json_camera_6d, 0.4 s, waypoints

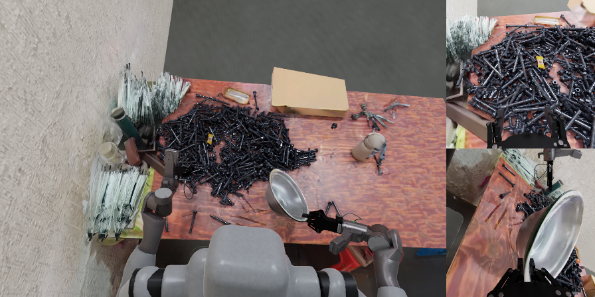R 318 270 1084, -85 -14 51, -1 -96 -28, 9. L -173 68 1187, 17 -45 88, 98 14 -12, 70. Camera 1217, -1 -45 -89
{"right": {"position": [0.318, 0.270, 1.084], "rotation": [-0.530, 0.241, -0.813, -0.010, -0.960, -0.278], "gripper": 0.009}, "left": {"position": [-0.173, 0.068, 1.187], "rotation": [0.069, -0.881, -0.468, 0.984, 0.138, -0.116], "gripper": 0.070}}

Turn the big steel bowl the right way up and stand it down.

{"right": {"position": [0.303, 0.271, 1.095], "rotation": [-0.522, 0.491, -0.697, -0.278, -0.871, -0.404], "gripper": 0.000}, "left": {"position": [-0.173, 0.068, 1.187], "rotation": [0.069, -0.881, -0.468, 0.984, 0.138, -0.116], "gripper": 0.070}}
